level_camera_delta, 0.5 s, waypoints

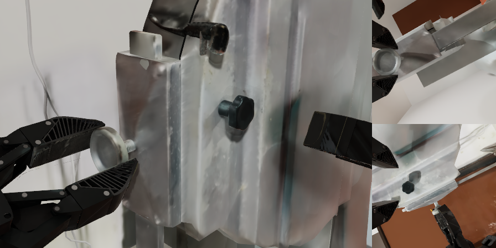R 110 140 345, -71 0 70, -63 -45 -64, 56. L -67 173 390, 69 -1 73, -65 -47 60, 44. Camera 695, 0 35 94, 100 0 0

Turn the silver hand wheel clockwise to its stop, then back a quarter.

R500500500500500500501 L503495499431503427488
